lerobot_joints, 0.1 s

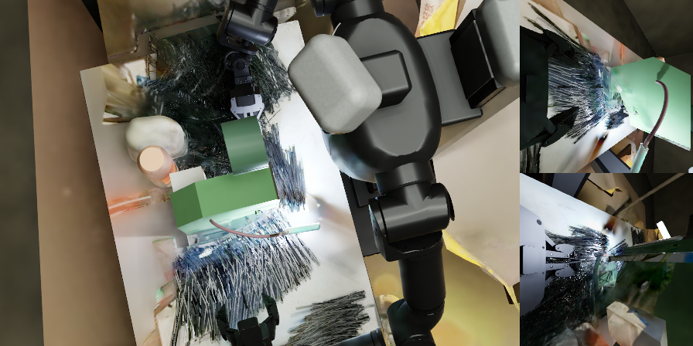R joints -5 -62 52 -118 -19 12 30, 237 -73 65, 6 75 -65, 99 -11 -3, 0. L joints 1 47 -1 -81 4 -11 -84, 357 308 108, 3 -75 -67, -100 -4 -1, 92. Camera 306 282 1739, -4 -16 -99, -97 24 0
{"right_j1.pos": -5.5, "right_j2.pos": -62.1, "right_j3.pos": 52.3, "right_j4.pos": -117.9, "right_j5.pos": -18.7, "right_j6.pos": 12.4, "right_j7.pos": 29.9, "right_grip.pos": 0, "left_j1.pos": 1.0, "left_j2.pos": 47.0, "left_j3.pos": -0.7, "left_j4.pos": -80.6, "left_j5.pos": 4.2, "left_j6.pos": -11.0, "left_j7.pos": -83.9, "left_grip.pos": 100}

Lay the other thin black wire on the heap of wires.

{"right_j1.pos": -14.6, "right_j2.pos": -66.5, "right_j3.pos": 53.5, "right_j4.pos": -115.4, "right_j5.pos": -24.6, "right_j6.pos": 11.2, "right_j7.pos": 33.6, "right_grip.pos": 0, "left_j1.pos": 1.0, "left_j2.pos": 47.0, "left_j3.pos": -0.7, "left_j4.pos": -80.6, "left_j5.pos": 4.2, "left_j6.pos": -11.0, "left_j7.pos": -83.9, "left_grip.pos": 100}
